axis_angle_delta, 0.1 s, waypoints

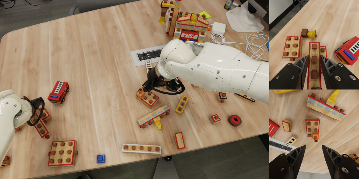R 536 -194 144, 30 23 -93, -59 81 1, 45. L 562 323 71, 44 24 -87, 48 -88 0, 31. Camera 171 -46 744, 50 -12 -86, -24 -97 0

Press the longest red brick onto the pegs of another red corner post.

right position: 0.0 0.0 0.0; rotation: 0.76 -0.50 0.42 0.3; gripper: 4.4
left position: 0.0 0.0 -0.1; rotation: 0.99 0.02 0.17 0.1; gripper: 0.0
